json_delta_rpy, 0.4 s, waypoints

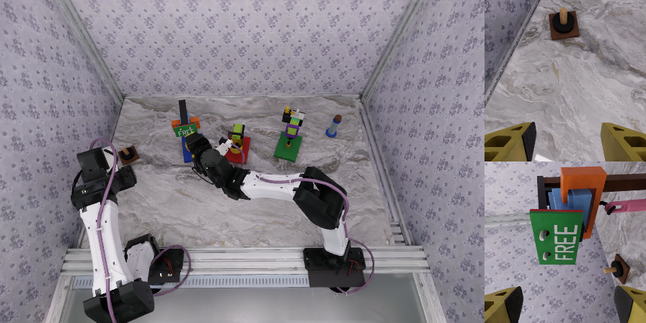R 330 171 218, 79 59 -17, -16 -8 -98, 66. L 214 389 209, 57 23 -79, 36 -93 0, 47. Camera -169 -1 957, 50 0 -86, 0 -100 -1

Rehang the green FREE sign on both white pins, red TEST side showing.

{"right": {"position": {"x": 7.6, "y": 12.9, "z": 9.4}, "rotation": {"roll": 0.9, "pitch": 0.1, "yaw": 2.3}}, "left": {"position": {"x": 0.0, "y": 0.1, "z": 0.0}, "grip": 0.50}}
